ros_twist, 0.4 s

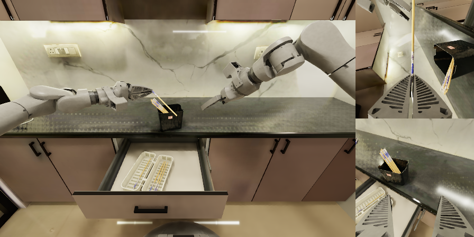R 510 -146 213, 61 34 -72, 49 -87 0, 119. L 576 171 261, 62 -78 -10, 13 22 -97, 4. Base. Camera -121 24 503, 86 0 -50, 1 -100 0

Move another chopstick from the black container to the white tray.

right_twist: {linear: {x: 0.000, y: 0.000, z: 0.000}, angular: {x: 0.00, y: 0.00, z: 0.00}}
right_gripper: {position: 0.119}
left_twist: {linear: {x: -0.142, y: -0.081, z: -0.147}, angular: {x: -0.39, y: 0.99, z: -0.43}}
left_gripper: {position: 0.000}
cmd_vel: {linear: {x: 0.000, y: 0.000}, angular: {z: 0.000}}
